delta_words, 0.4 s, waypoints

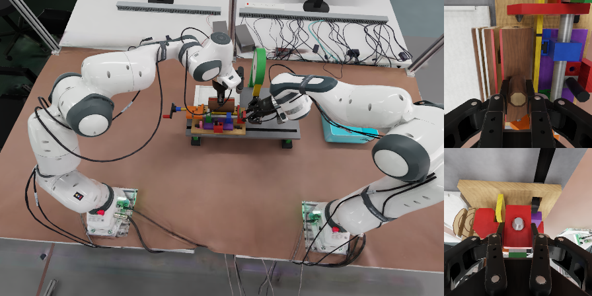R 112 908 571, -72 70 4, -2 5 -100, 37. L 0 877 635, 0 100 -1, -4 -1 -100, 21. Camera 1113, 1 91 41, 100 -1 0

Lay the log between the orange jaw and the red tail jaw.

R right 0 close 37 L left 14 up 1 near 4 tipaway 1 close 21
